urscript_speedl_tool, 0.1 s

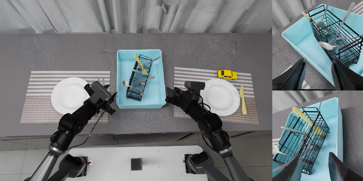R 170 739 295, -39 52 76, 89 44 16, 35. L -91 747 294, 49 50 71, 72 23 -66, 35. Camera 958, 2 93 37, 100 -2 0

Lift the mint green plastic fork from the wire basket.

speedl(in_tool([0.000, 0.000, 0.000, 0.00, 0.00, 0.00]), a=5) # right
rq_move(167) # right
speedl(in_tool([0.019, 0.004, 0.017, -0.16, -0.04, 0.04]), a=5) # left
rq_move(166) # left
